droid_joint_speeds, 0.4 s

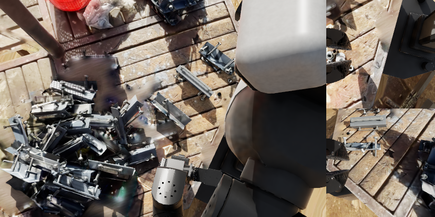R joints -28 -93 82 -105 -110 29 11, 157 -361 118, 4 50 -86, -18 -85 -50, 18. L joints 1 60 -59 -117 -65 -14 -63, 101 203 34, -13 -5 -99, -25 97 -1, 20. Camera 171 210 1165, 7 -15 -99, -90 -45 0

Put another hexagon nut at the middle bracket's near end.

[0.00, 0.00, 0.00, 0.00, 0.00, 0.00, 0.00, 0.81, 0.03, 0.09, 0.02, 0.00, 0.01, 0.01, 0.07, 0.80]
